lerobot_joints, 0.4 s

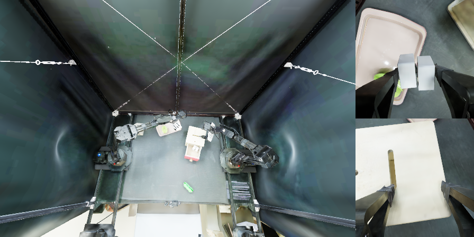R joints -54 -20 54 57 28 -79, 203 -206 121, 22 66 -72, 95 -31 1, 60. L joints 28 25 -14 5 64 -16, 258 15 130, 19 -21 -96, -75 -66 0, 46. Camera -218 15 1241, 44 -2 -90, 2 -100 3
{"right_j1.pos": -54.0, "right_j2.pos": -20.4, "right_j3.pos": 54.4, "right_j4.pos": 56.6, "right_j5.pos": 28.3, "right_j6.pos": -78.7, "right_grip.pos": 100, "left_j1.pos": 28.0, "left_j2.pos": 24.6, "left_j3.pos": -14.4, "left_j4.pos": 4.8, "left_j5.pos": 64.0, "left_j6.pos": -16.1, "left_grip.pos": 76}

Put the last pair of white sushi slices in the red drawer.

{"right_j1.pos": -53.6, "right_j2.pos": -19.4, "right_j3.pos": 55.3, "right_j4.pos": 55.3, "right_j5.pos": 28.6, "right_j6.pos": -78.9, "right_grip.pos": 100, "left_j1.pos": 21.3, "left_j2.pos": 24.1, "left_j3.pos": -19.1, "left_j4.pos": 8.7, "left_j5.pos": 66.6, "left_j6.pos": -29.6, "left_grip.pos": 65}
